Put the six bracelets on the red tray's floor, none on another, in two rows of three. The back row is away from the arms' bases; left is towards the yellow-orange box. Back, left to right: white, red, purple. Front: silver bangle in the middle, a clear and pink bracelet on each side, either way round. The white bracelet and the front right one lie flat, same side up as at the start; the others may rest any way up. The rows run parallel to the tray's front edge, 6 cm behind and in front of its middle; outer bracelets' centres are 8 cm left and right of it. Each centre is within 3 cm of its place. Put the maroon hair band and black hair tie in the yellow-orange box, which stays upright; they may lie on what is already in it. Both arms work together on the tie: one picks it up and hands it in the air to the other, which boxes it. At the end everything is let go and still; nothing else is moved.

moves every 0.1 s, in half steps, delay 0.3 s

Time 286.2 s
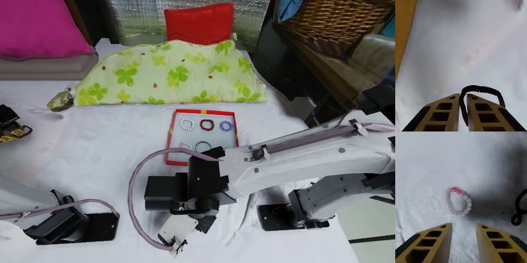C551 R501625275494600499422496562026 L355608324479596517551496586006

L368520386492424495500
L368522384492426495500
L370524382491426491500
L372524383491426489500
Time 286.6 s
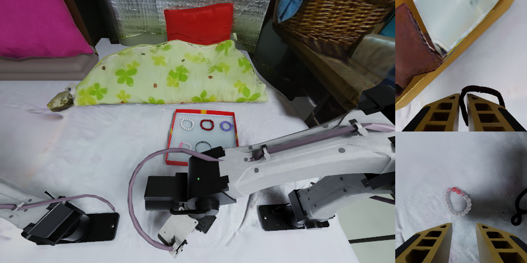C551 R501625275494600499422496562026 L331607309473596507510496599006

L374536387496430504500
L379548391499432518500
L425566422497452514500
L463580451496470502500
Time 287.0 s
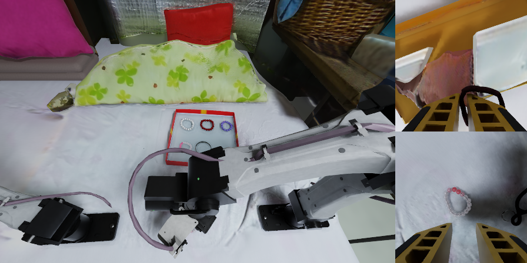C551 R501625275494600499422496562026 L306608290473596496468495595006

L494572475494486494500
L511570483493492485500
L515564481491494485500
L513560481491496485500
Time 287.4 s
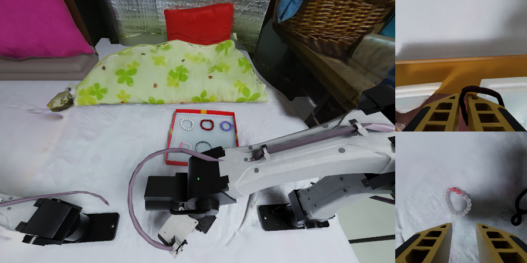C551 R501625275494600499422496562026 L296610285464593493455489588006

L513558481491496485500
L513558483491498485500
L513550485493498487500
L509530489494498494500
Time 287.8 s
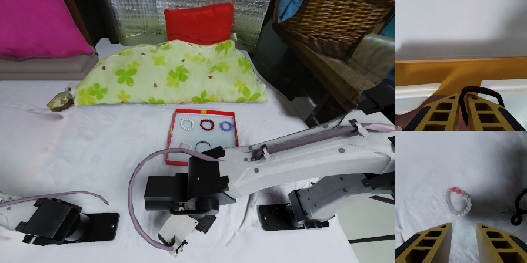C551 R501625275494600499422496562026 L297613284467594492453491588006

L501508492
L498498494
L498496496
hold
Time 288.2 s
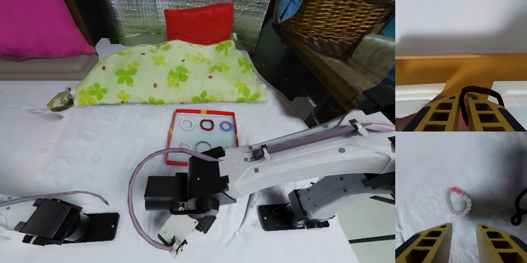C551 R501625275494600499422496562026 L299619283471595489452496588006

hold
hold
hold
hold
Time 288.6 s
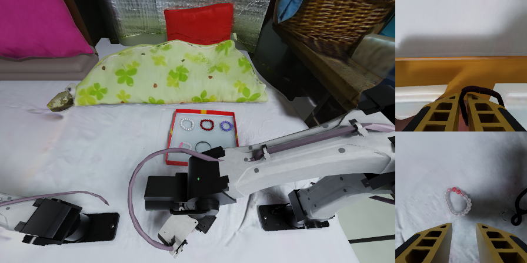C551 R501625275494600499422496562026 L299619282471595488452496588006

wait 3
R486516503500498496500 L495514492500514498500
R474532504501496492500 L491532481498528496500
R480550503501496488500 L495556480499532490500
R494556504501498488500 L501576486499530484500
R502546504501498490500 L504574502501522484500
R506540504501500490500 L507564511501516484500
R510532505501500490500 L507538513503510490500
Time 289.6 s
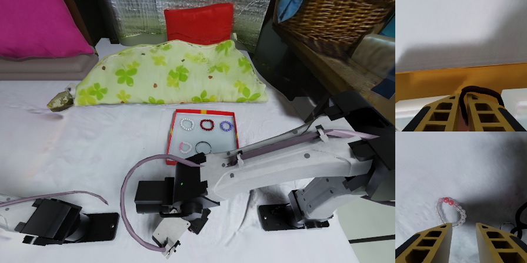C551 R497633275499600499421500561026 L296625277471595489461499592006

R508526505501500492500 L503520512504508494500
R506518504 L501512512504506496520
R508518505 L501512512504506496520
R510514503500500494494 L501506510504506498512
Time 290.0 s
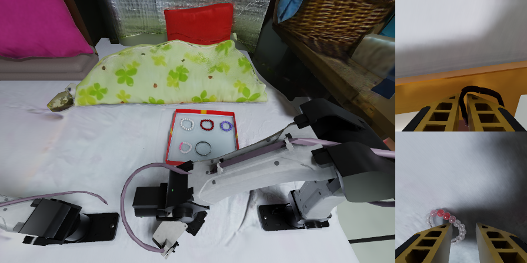C551 R497637275502600499421502561026 L297630277475596490464501593006

R512512503500500494494 L501502510504506498500
R512510503500500496488 L501492510504504500500
R514508503500500496489 L501482508
R516508503500500494491 L501482508
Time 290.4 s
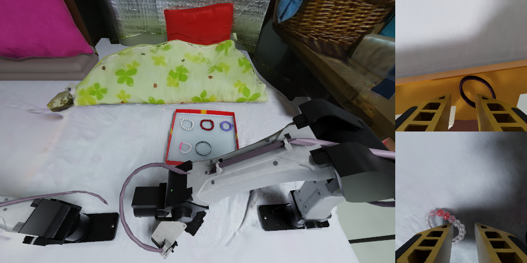C551 R496637275501600500420501561018 L297630278475596490466500594025

R516510503498500494494 L499482508
R516500503498500496495 L497482508504502504500
R516492503500500498495 L497482508504502504500
R514478503500500502495 L497482508
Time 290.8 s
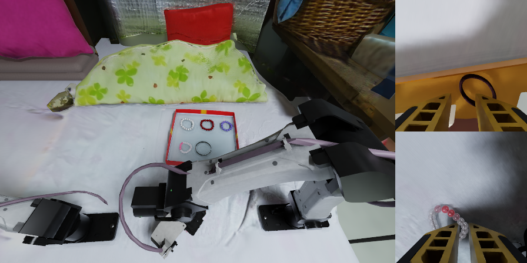C551 R496637275501600500420501560008 L298630278476597491466501594025

R512466503500502506504 L497482508
R510446503499502510500 L497482508
R508432503499502514500 L498482506
R508420503499500514500 L498482504
R504414502499500514500 L498484504
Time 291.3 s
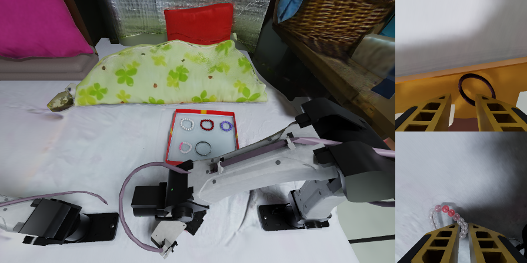C551 R496633275499600500420499560008 L298630278476597492466500594025

R498434502499500512500 L498488502
R496458502499502510500 L498494502
R504478502
R508484503
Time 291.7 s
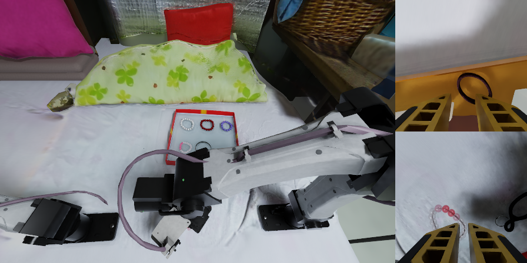C551 R496623275493600500420495560008 L297628279474596492466498594025

R506484502
R506484502
R504486502
R502490502
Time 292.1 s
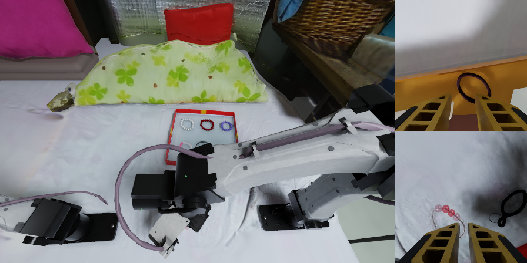C551 R496623275494600500420495560008 L297628279474596492466498594025

R502496502
hold
hold
hold
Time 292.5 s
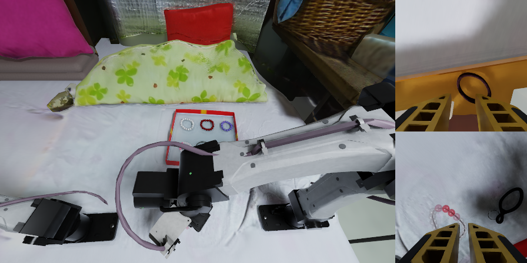C551 R496621275492600500420493560008 L297628279474596492466498594025

R514502523498506494500 L498490500
R527502548499512488500 L498480500500500504500
R546502589499522484500 L496464500501500508500
R556500614497528482500 L496448500501500510500
R563500629499532490500 L512416507500508506500
R565502631500530500500 L525396514498516498500
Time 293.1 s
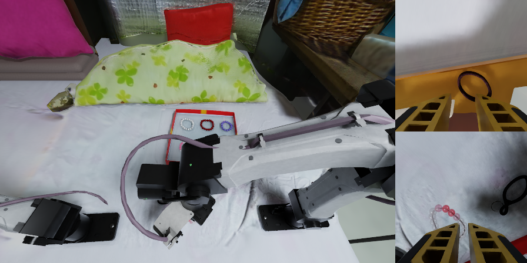C551 R501621282499600500425499566008 L298627279474596492466499594025

R571504629500528502500 L562412532498538500500
R581512628496528496500 L593438551500558504500
R581516626498526498500 L636474566500574504500
R577518626500526500500 L651502571500580506500
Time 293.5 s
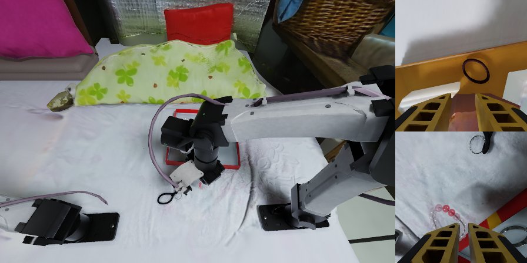C551 R511619306501600500443500582008 L302614279475597492472500596025

R570532617506524504500 L657520569500584504500
R562544615509522509500 L660524568500584502500
R543578567498510498500 L656522567500584500500
R535612519481502485500 L656522567502584502500
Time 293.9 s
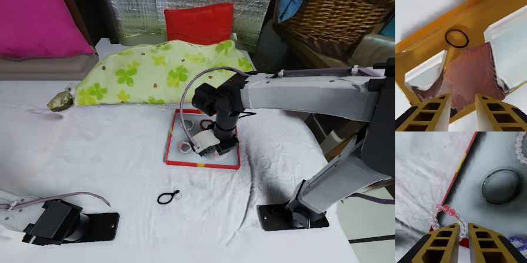C551 R523619329497600503462496592008 L325608289467594504510500599025

R521610485475496480500 L654522567504586502500
R515586481479496484500 L656522567504584502500
R511552483487496491500 L656522567504584500500
R511538485490498493500 L660526564504582498500
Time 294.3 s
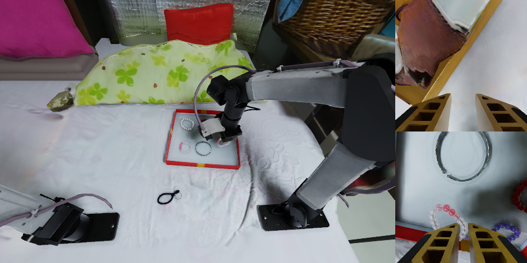C551 R527629340498600503468496595008 L350608299468593519552500586025

R511534485492498493500 L660528562504580496500
R511534485492498493500 L660528560502580494500
R511534483490498493514 L658528557502578494500
R513532483490498493511 L658530555502576494500
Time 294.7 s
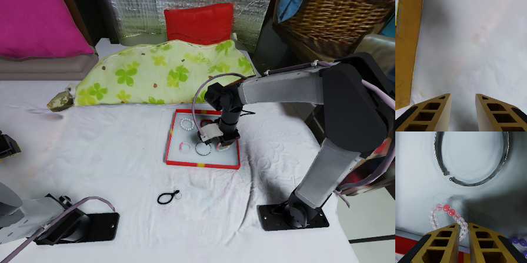C551 R527631340499600502467498594008 L378607312478590537587502549025

R511520487492498495506 L659530551503574492500
R505504492498498500500 L657530549501572492500
R500488496 L649528549501566492500
R500478496504500504500 L643530544499562492500
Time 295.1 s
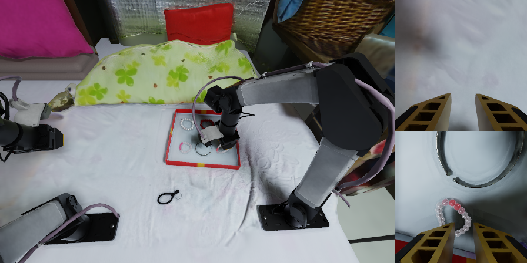C551 R529634338501600499467501594019 L401607322494589546600502509025

R500478498 L610534530493546491500
R500480500506500504500 L581532518492534493500
R498482500 L543524509494516494500
R498484500 L524516504494506496500
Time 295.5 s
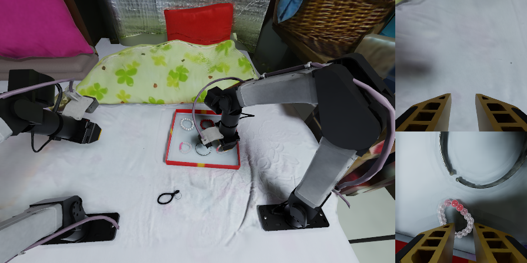C551 R529634338501600499466501594019 L425608331515587547594502467025

R500484500 L510516501494500496500
R500484502 L508516501494500496500
R498486502 L506514500494498496500
R498492500 L506516500494498496500
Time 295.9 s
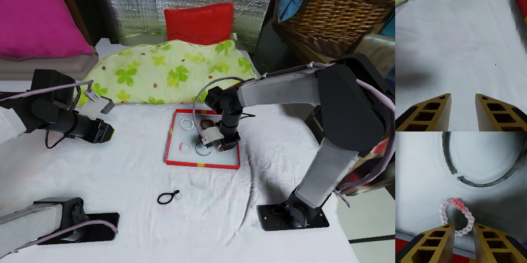C551 R529633338501600500466501594019 L429609332518587547593501462025

L504512500496500496500
L504510498
L502508496
L500508496
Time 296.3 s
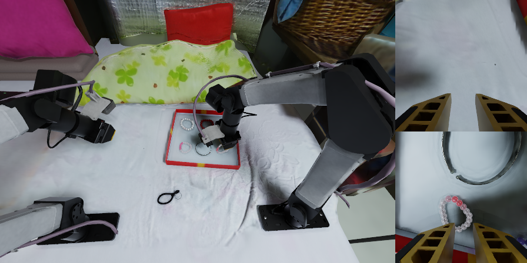C551 R529632338499600501466498594019 L429610333518587546593500462025

L500508496
L498508496
L498508496
L500504498
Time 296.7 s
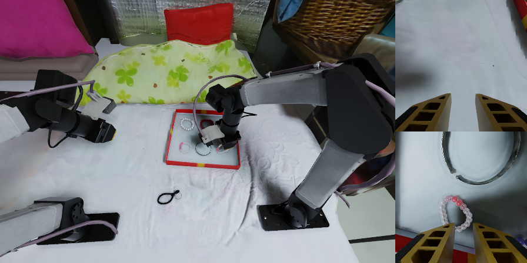C551 R529632338499600501466498594019 L430610333520587545592499462025

L500502498
hold
hold
R500490500
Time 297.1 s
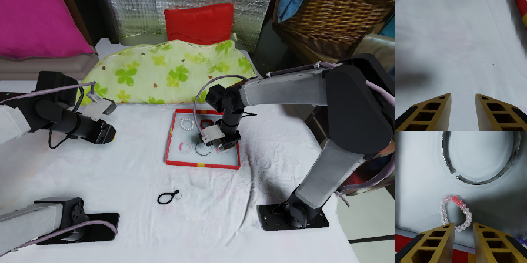C551 R529632338499600501466498594019 L430611332520587545592499462025

R500480500502500502500
R498462504508500507500
R495450508511500509500
R475448482508498507500
R455452459502494504500
R423468430496492498506
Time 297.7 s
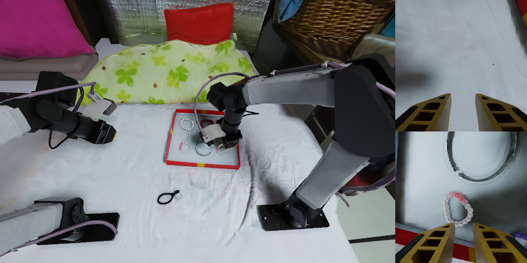C551 R529627338497600504466495594019 L430611332520587545592499462025

R398476417492492495506
R386484408494494496508
R387496404494498494505
R391504398494500494507
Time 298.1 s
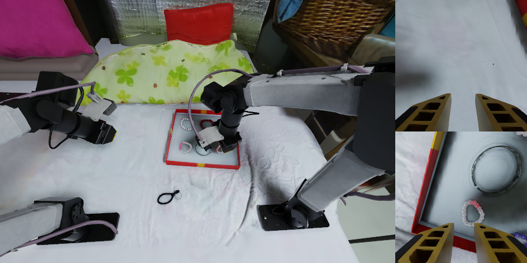C551 R521621326499600501458499591024 L430611332520587545592499462025

R389504398496502494505
R391506402501502508506
R392512406505502518500
R419522430503504518500
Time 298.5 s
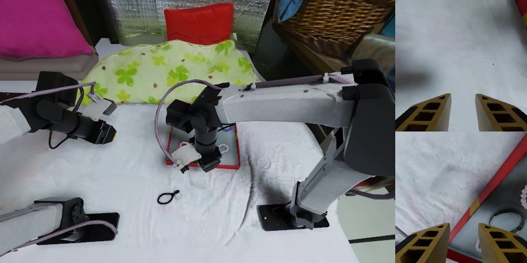C551 R504620308503600499451503587033 L430611332520587545592499462025

R445534452499506510500
R471532478498506502500
R491530487498506496500
R499526492496504494500
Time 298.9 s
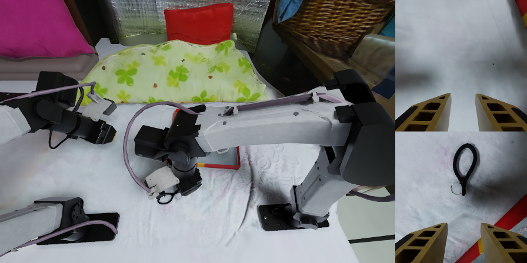C551 R490621295492600502448494585036 L430611332520587545592499462025

R498524494498502494500
R498524494498502494500
R498524494498502494500
R498520494
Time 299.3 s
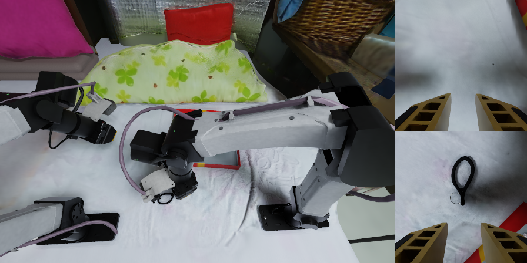C551 R489622294492600502450494586036 L430611332520587545592499462025

R498510496
R498504498
hold
hold
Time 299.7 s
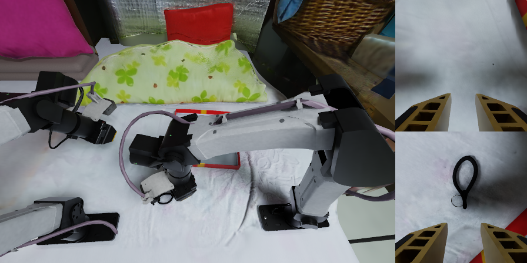C551 R489625293494600501451496587036 L430611332520587545592499462025

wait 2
R490516499498498496500
R480532501498496494500
R478540500499496492500
R476528500498498498500
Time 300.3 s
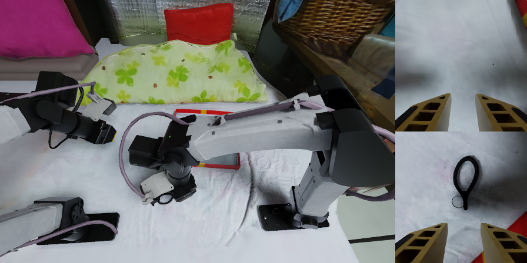C551 R489627293497600501451498587036 L430611332520587545592499462025

R478514502500498502500
R478508504500498502500
R482506503500498502495
R482506503500498502495
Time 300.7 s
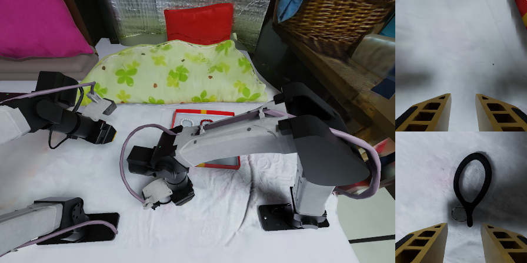C551 R489634293503600500450502587036 L430611332520587545592499462025

R482500503500498504489
R484500503500498504492
R486500501500498502491
R488500501500498502494
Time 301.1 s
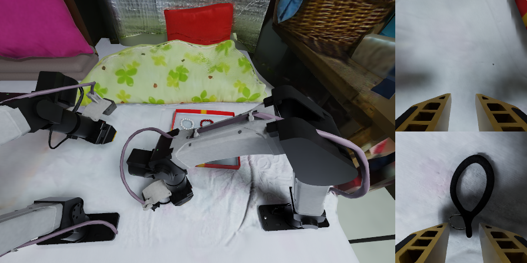C551 R489636293504600500450502587026 L430611332520587545592499462025

R488502501498498502488
R490502499498498502490
R492502499498498500490
R494500500498498500492
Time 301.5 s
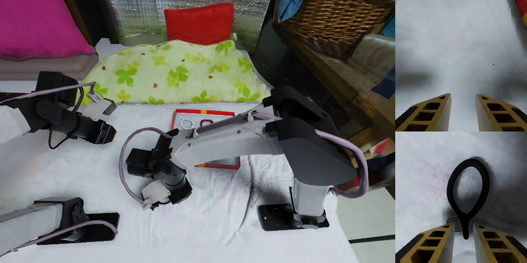C551 R488637293503600500450501587015 L430611332520587545592499462025

R496502498498498500495
hold
R498496498
R498490498498500502500
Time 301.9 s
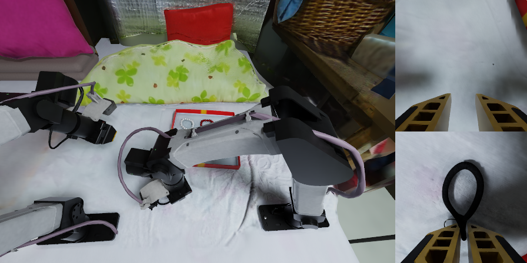C551 R487637293503600500450501587004 L430611332520587545592499462025

R498478498500500506496
R498464500499500508496
R498444500501500512496
R494424500503500516496
